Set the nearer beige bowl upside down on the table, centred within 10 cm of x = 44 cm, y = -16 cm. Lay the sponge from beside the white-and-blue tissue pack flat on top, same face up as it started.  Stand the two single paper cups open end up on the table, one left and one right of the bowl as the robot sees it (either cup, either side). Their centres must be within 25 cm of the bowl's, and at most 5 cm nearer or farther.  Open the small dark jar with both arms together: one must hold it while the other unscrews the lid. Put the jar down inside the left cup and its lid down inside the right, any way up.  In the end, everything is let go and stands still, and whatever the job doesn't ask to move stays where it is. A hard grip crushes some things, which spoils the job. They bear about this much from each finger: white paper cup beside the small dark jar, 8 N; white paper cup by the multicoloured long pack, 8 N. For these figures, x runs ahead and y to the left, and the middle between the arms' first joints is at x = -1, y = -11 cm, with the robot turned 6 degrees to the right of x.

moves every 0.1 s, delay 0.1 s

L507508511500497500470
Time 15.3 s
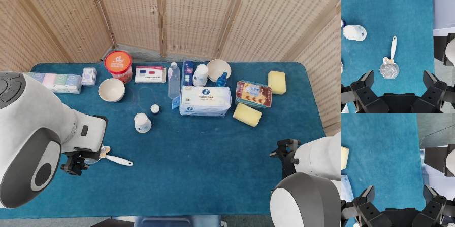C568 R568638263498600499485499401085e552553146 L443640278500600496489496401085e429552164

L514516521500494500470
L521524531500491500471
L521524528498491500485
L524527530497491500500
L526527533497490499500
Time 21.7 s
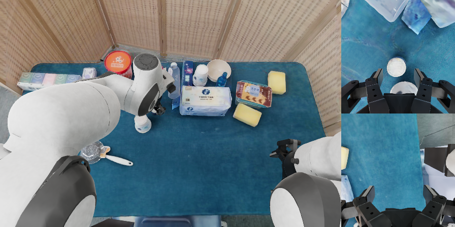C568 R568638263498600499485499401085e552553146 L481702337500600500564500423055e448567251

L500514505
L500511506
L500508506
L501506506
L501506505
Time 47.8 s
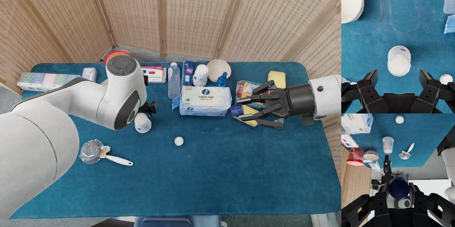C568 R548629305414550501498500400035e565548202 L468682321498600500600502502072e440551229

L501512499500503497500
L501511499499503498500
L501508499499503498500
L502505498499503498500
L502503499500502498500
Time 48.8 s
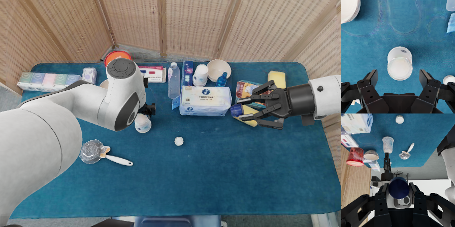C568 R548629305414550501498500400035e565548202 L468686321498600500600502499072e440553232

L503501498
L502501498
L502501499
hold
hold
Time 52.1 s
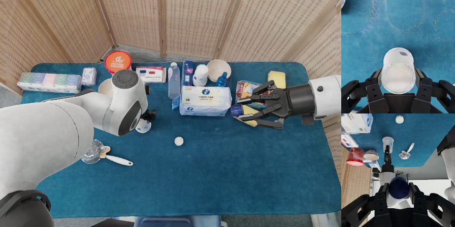C568 R548629305414550501498500400035e565548202 L468698320499600499600501499055e441557239

L502509502
L502509502
L502494502501500497500
L502479502500500495500
L502474502500500495500
L502460500500501492500
L501450496499502490500
L500442494499502488500
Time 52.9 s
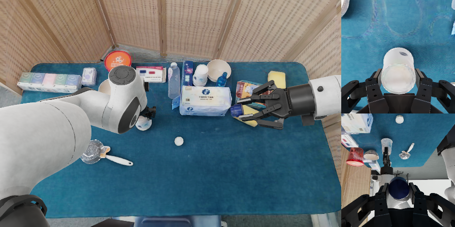C568 R548629305414550501498500400035e565548202 L469693322502600500600498500055e441555237

L499451493500502490500
L500451492500502488500
L502452489499502485500
L503452487499502483500
L503454487500502479500
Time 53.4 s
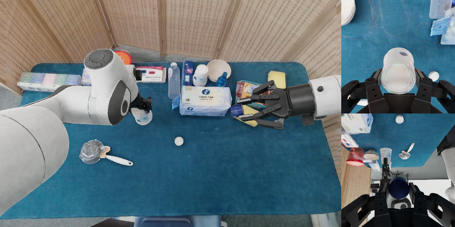C568 R548629305414550501498500400035e565548202 L469677323516599500599484501055e438550227

L505457486500502476500
L506465485501502473500
L506472485501502472500
L505477484501502471500
L505479484502502471500
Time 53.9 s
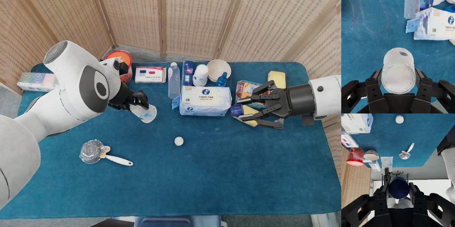C568 R548629305414550501498500400035e565548202 L471664320544590498590456501055e436548219

L506478485502501471500
L507477486503501471500
L508475487503501471500
L508475489504500470500
L507475490504500470500
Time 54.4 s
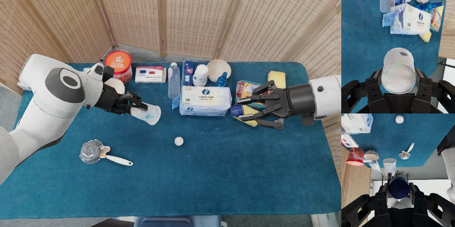C568 R548629305414550501498500400035e565548202 L473658316572569496570428502055e433548219

L507477492504499470500
L507479494504499469500
L507481496504499469500
L507481497504498469500
L506481499504498469500
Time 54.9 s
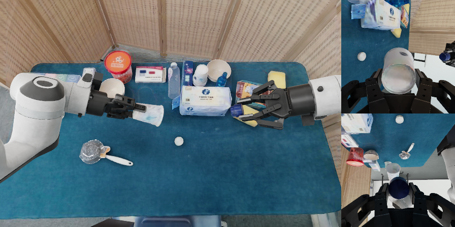C568 R548629305414550501498500400035e565548202 L476651311591541496541409503055e430549222

R486497500 L506481499504497470500
R471494500 L505481500505497471500
R467493500 L503484503505496476500
R458492501 L503483503505496477500
R454491502 L502482503505495476500
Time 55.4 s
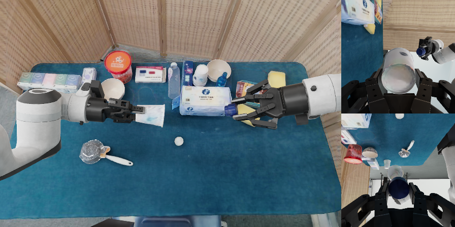C568 R542627305413550500500500400035e564547200 L478646308599511495511401505055e427552230

R461493502 L502482504505495478500
R459493501 L501482504505495477500
R458492501 L501482504505494476500
R464493502 L500483505505494478500
R462493502 L500484505505494477500
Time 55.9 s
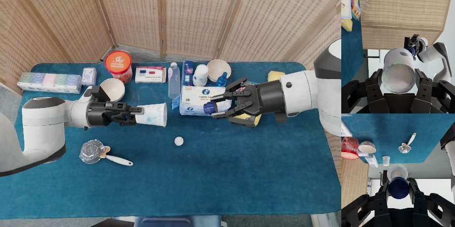C568 R527624305413550500500501400035e562546196 L479641306599487495488401506055e424556237

R463493502 L500483506505494478500
R464494502 L500483507505493478500
R474496501 L499486509505493483500
R477496501 L499487509505493485500
R481496502 L498487510505493486500
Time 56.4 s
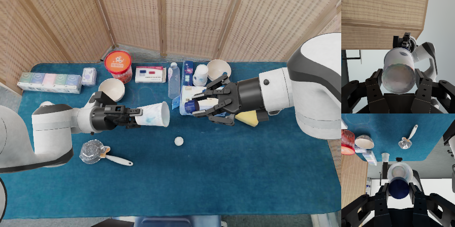C568 R515622305413550500500501400035e561546194 L481638304595468495468405507055e422560243

R482496503 L498486510505493487500
R482497502 L497487510505493488500
R483497502 L497489511505493489500
R485498502 L497489511505493489500
R486498502 L497490511505493489500
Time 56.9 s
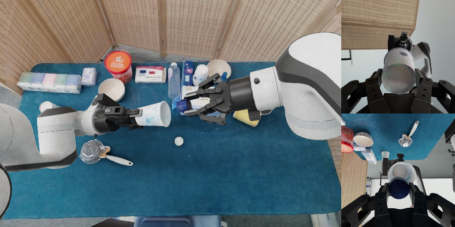C568 R510621305413550500500500400035e560546193 L481636303591459495460409507055e421562246

R486498502 L497490511505493489500
R487498502 L496490511505493490500
R489498502 L496491512504493492500
R492498502 L496491512504492493500
R494499502 L496491512505492494500
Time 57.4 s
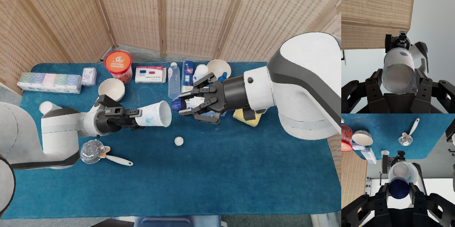C568 R506620305413550500500500400035e560546193 L481636302589454495455411507055e421564248

R496499502 L496491512505492494500
R496499502 L496492512505493494500
R496499501 L496494509504494495500
R497499500 L497497506502496497500
L498499503
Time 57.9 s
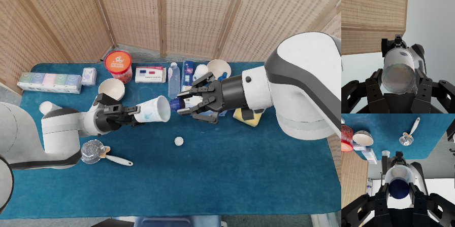C568 R505620305414550501499500400035e560546193 L481634305587451498451413502055e420564249

hold
hold
hold
hold
R493505501
R485509501
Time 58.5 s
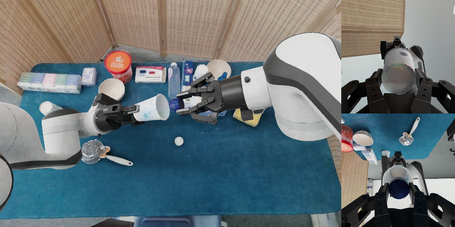C568 R505620305414550501498500400035e560545192 L480634305586450500450414500055e419565249

R477513501
R472516501
R475515502
R480514504
R488511505
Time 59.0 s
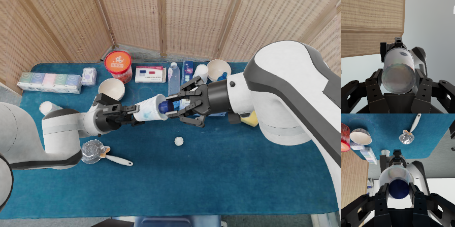C568 R497623304414550502497499400035e558545192 L480634305586450500450414500055e419565249

R494509507
R497508507
R498508508
R498508507501498500514
R498508507
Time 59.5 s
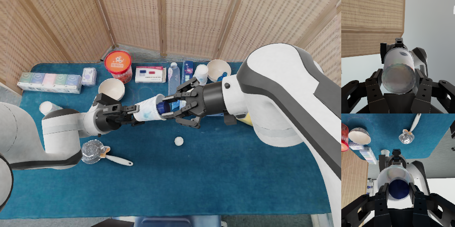C568 R495624304414550502497499400035e558545193 L480634305586450500450414500055e419565249

R498507507
R498504507
R499501506500499500490
R499500504500499500490
R499500502500499500490 L502500499
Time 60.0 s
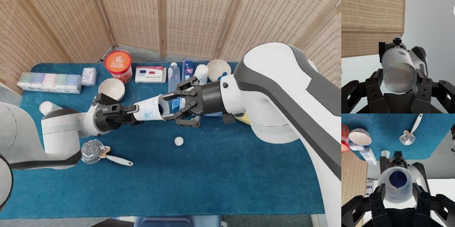C568 R495625305414550502498500400045e557546195 L480634306586450500450414500055e419565249

L503499498
L503499498
L503499498
R501501498 L503499498
R501501498 L503499498
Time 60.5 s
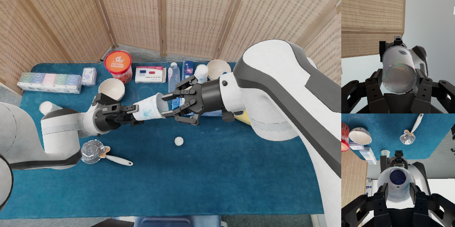C568 R495625306414550501499500400039e557546195 L480634306587450500450413500055e419565249

R501501499 L502499499
L502499499
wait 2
R510496499
R519491499
R516495498500500508540
R511500497500499515540 L497500501
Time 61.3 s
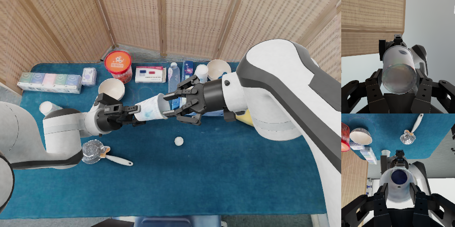C568 R496625306413549501498500400039e557546196 L482633305586449499449414501055e420565249

R505505497500500522540 L493501502
R501511498500501526534 L492501503
R499514499500501527523 L493501502
R498513499500501527512 L495501502
R498510500500500527500 L497501501
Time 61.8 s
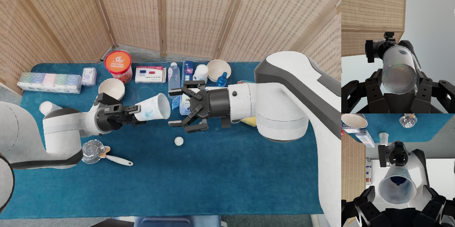C568 R496629306403524501499500400084e557548205 L481633305587450499450413501055e420564249

R498508500501501528500
R498507500501501528500
R499507501501501528500
R496506501500501528500
R492504502500501527500
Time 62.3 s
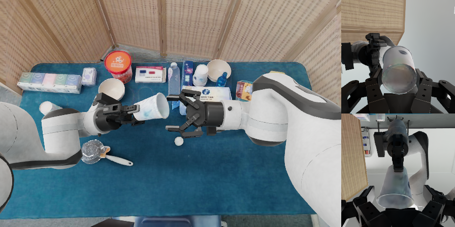C568 R494635305400490501499500400085e554555221 L480633306587450499450413500055e419564249

R485496503500500520500
R482490504501499513500
R482483505501499508500
R489478504502500505500
R492478503501500504500
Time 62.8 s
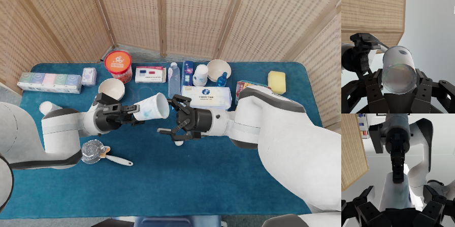C568 R488639305404472501499499400085e551562232 L480634306587450499450413500055e419564249

R493480502
R492481501
R491481500
R490482500
R490482500
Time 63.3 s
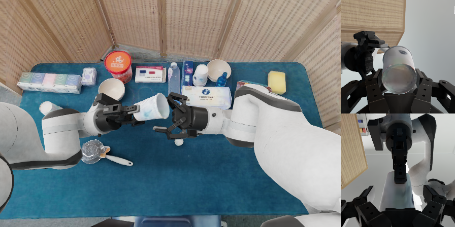C568 R485637306405470501499500400085e551562232 L480634305587450499450413501055e419564249

R491482501
R494483501
R497484501
R499484501
R499484501
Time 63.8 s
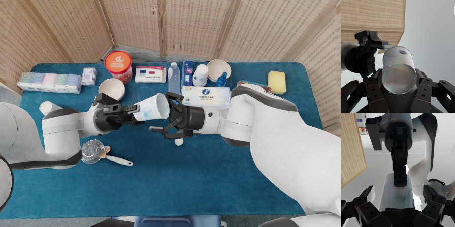C568 R483636306405469500499500400085e550562232 L480634305587450499450413501055e419564249

R500485500499501500476
R500488499499500500476
R501493498499500500476
R502498497499501500490
R503502497
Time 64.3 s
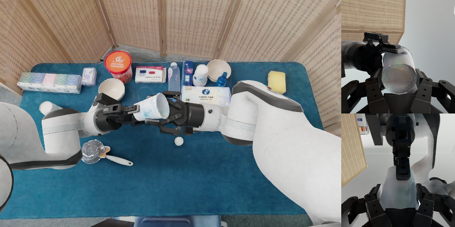C568 R482632306405470501499500400061e550561230 L480633305586450499450414501055e419564249

R502502497
R501502499
hold
hold
hold
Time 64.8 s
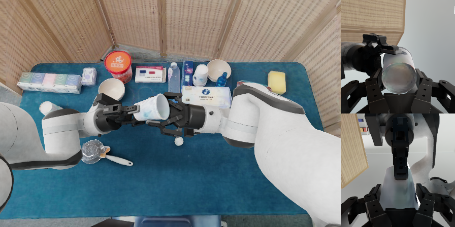C568 R483632306405470502498499400061e551560229 L480634305586450499450414501055e419564249

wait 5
L496502500
L493504500
L489506500
L487508500
L485510500
L485511499
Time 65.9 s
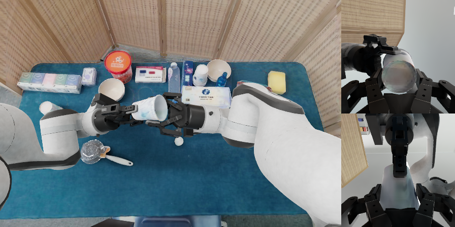C568 R482632306405469502498500400061e551560229 L479634306587450500450413500055e418565249

L475517500
R502499501 L464523501501502501500
R503499501 L459525502
R503499501 L453525505501501505517
R502499501 L453522507502501509517
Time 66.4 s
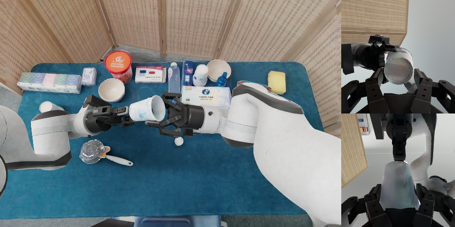C568 R482632306405470502498500400061e551560229 L470639306589454501454411501055e415566250

L461517506502502511517
L462515508502503516505
L462514510501504521500
L473509507501504517500
L470506507501503519500
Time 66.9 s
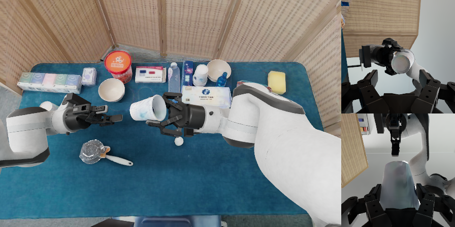C568 R483632306405469502498500400061e551560229 L454646309595469502469405500072e411567249

L467507507501503522500
L475506504501503518500
L470505505501502519500
L467507506500502521500
L475506503500502517500
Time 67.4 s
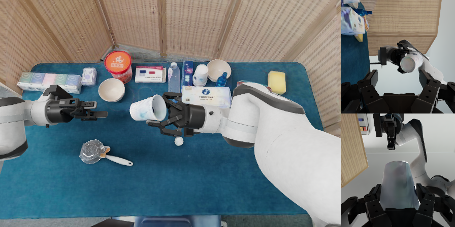C568 R483632306405469502498500400061e551560229 L443649313600492501492400500072e411564245

L470506505500503519500
L466508506500503522500
L474507504500503518500
R497515499499500492500 L470506506500503519500
R494530498499500484500 L467508507500503522500
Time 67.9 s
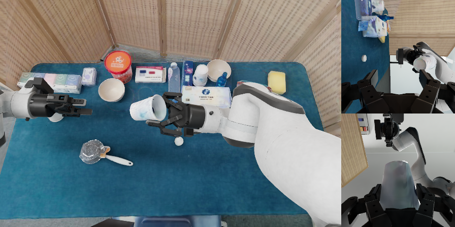C568 R483632306405470502498500400061e551560229 L430652317599515501515401500072e411562242

R494529497499500484500 L475507505500503518500
R493533494499499480500 L472507506500502519500
R493537492499499477500 L469508507499503522500
R496528492499499481500 L476507504499503518500
R496529490499499479500 L472506506499503519500
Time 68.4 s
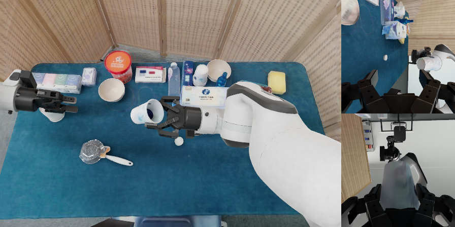C568 R480645307401489505495499400061e549560228 L418656320593538502538407500072e411560240

R496534489498500476500 L468508507499503522500
R498527489499500480500 L475507505499503518500
R497529487498500479500 L472507506499503519500
R498534486498500477500 L468508507499503521500
R500528487498499481500 L475507505499502517500
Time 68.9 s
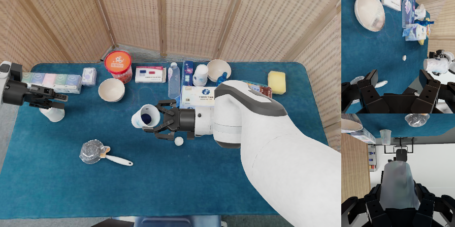C568 R477656307401512507493499400061e546558225 L406659323582558501558418500072e413559239

R499530487498499479500 L471506506499502519500
R498535487498500477500 L467508507499502522500
R500527488498500481500 L474506504499502518500
R497530487498499479500 L472505506499502519500
R497534487498499477500 L467507507499503521500
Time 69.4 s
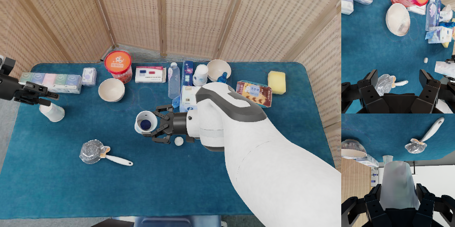C568 R475669306407536508491499400061e543557223 L394663327566575502575434500072e414559239

R500526489499499481500 L474505504498503517500
R498530490499499480500 L472505506498502519500
R498536492498500478500 L468507507498502521500
R500531494498500481500 L474507506498502518500
R498537495499499485500 L475509506498502518500
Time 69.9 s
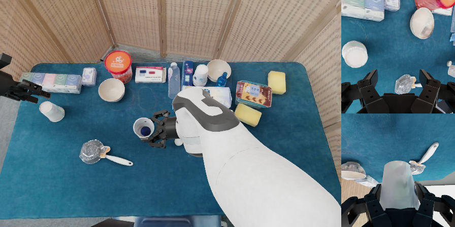C568 R474680304418557509489500401061e539558222 L382665330546589502589454500072e415559240

R499544497499498488500 L473513506498502519500
R502544500499499491500 L476514505498502518500
R502549502499499493500 L479525504498502519500
R501547504500499495500 L482534502498502519500
R500542505502499497500 L486536501497502518500
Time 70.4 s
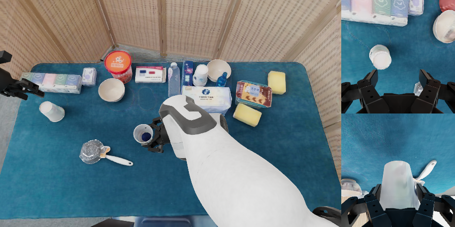C568 R474692302425566507489498401061e534561225 L372669333525597503597475500072e417559241

R499531506 L491536499497502515500
R499521506 L495531498497502513500
R499513506 L496526497497502511500
R499508506 L497522496497502509500
R499506505 L497518496497502508500
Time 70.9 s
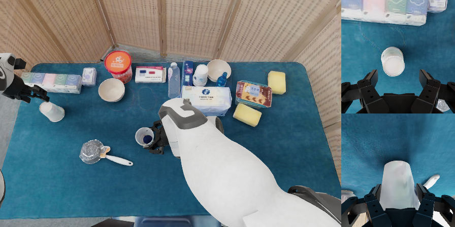C568 R474701302426567506490498400061e531566230 L369679334510599502599490500072e420561244

R499506504 L497516497497502507500
R500507504 L497515497498501507500
R500508503 L497515497498501506500
R500509503 L498516497497502506500
R501507503 L498513497497502506500
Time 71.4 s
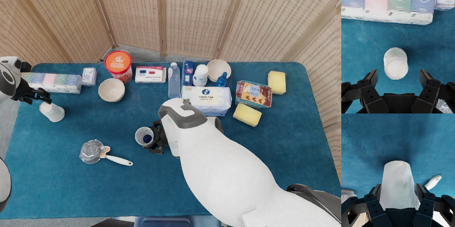C568 R473702302426567507490500400061e531566231 L369683334505600502600495500072e421562246

R501505502 L498510497497502505500
R500504501 L499508498497502504500
R500503501 L498506497498502503500
R500503501 L498505497498502503500
R500502501 L498505497498502503500
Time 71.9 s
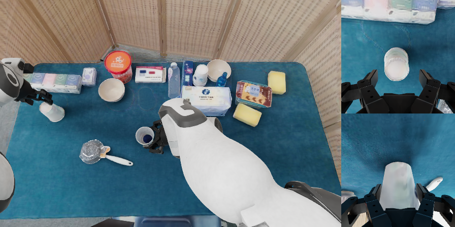C568 R473703303426567507490500400061e531567232 L368685334503600502600497500072e421562246

L499505498498501503500
L500504499
L500503500
hold
hold
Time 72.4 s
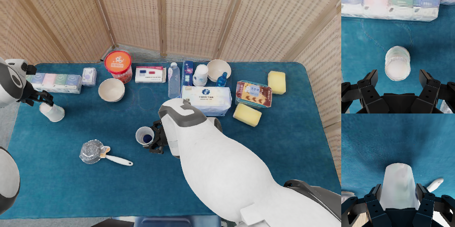C568 R473704303426567508490500401061e531567232 L368686333500600500600500499072e422563247

hold
hold
hold
hold
hold
R500500500500500500524
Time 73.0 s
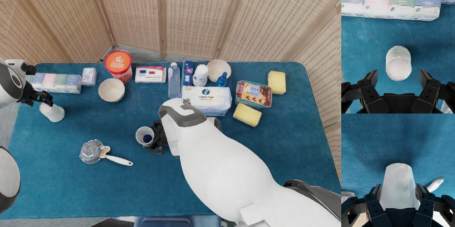C568 R473704303426567508490500401061e531567232 L368686333500600500600500499072e422563247

R500500500500500500524
R500500500500500500524
R500500500500500500513
hold
hold
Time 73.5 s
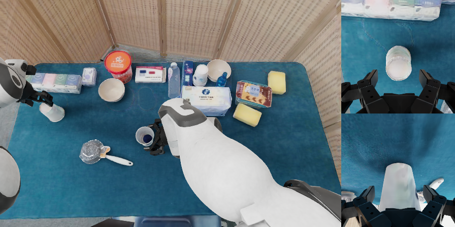C568 R473704303426567508490500401085e532567232 L368686333500600500600500499072e422563247

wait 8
R512489498
R524479497
R536469495499499498500
R546460491499498495500
R546462487498497488470
R543467485497497482470
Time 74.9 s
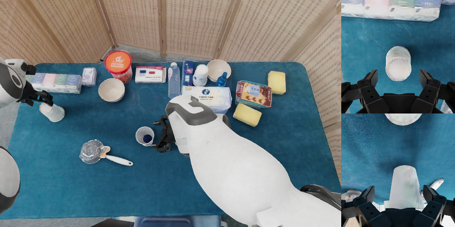C568 R482700306428569509489502401085e535564230 L368686333500600500600500499072e422563247

R537475484496497477470
R532482484496497475484
R530487484496497474500
R531490485496497474500
R533491486497497473500
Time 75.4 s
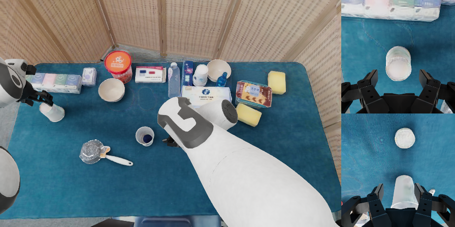C568 R495693306450587505494502400055e538558222 L368686334500600500600500499072e422563247

R535490488497498473500
R532499488498498474500
R528508488498499474500
R521509488499499481500
R515515489499500485500
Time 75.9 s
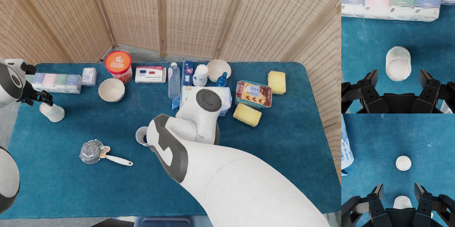C568 R504693305480598501498501400055e535557218 L368686334500600500600500499072e422563247

R512518492499500488500
R512520494499500489500
R512519496499500489500
R510517498499500490500
R509513500500500491500
